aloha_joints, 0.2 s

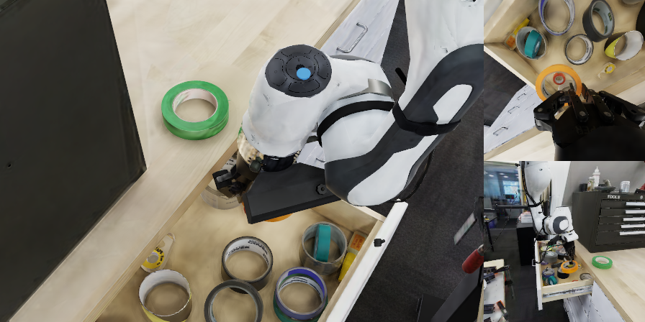R joints 3 23 -3 -138 -29 172 78, 530 19 -10, 20 -8 -98, 75 65 10, 19. Camera 369 470 756, 20 -54 -82, -93 -36 0
[0.048, 0.405, -0.053, -2.409, -0.512, 3.010, 1.368, 0.23]

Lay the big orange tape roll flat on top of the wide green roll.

[-0.183, 0.245, 0.189, -2.414, -0.330, 2.816, 0.945, 0.00]
